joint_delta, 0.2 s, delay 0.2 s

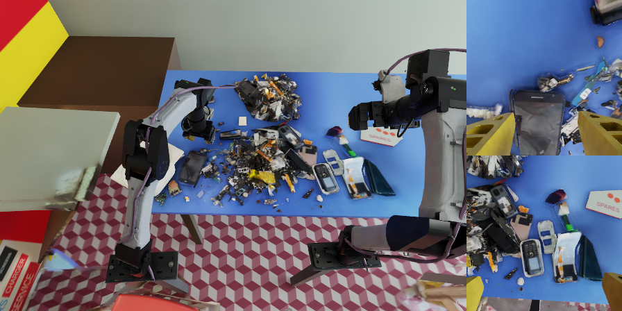R joints -12 77 99 -82 -6 -12, 278 -354 321, 50 0 -87, 1 -100 1, 94. L joints -23 132 118 -75 0 -7, 415 132 78, 1 0 -100, -28 -96 0, 50. Camera -143 40 857, 53 -3 -85, -5 -100 0

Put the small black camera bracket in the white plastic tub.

L492526496519504491500
